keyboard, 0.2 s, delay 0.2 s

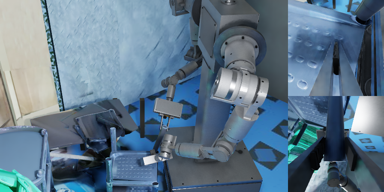R 116 1270 1520, -21 65 -73, 96 28 -2, 31. L 41 1443 1435, -22 74 63, 95 0 32, 0. Camera 1491, 0 56 83, 100 0 0

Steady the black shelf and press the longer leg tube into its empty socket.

R> d2 f1 x31
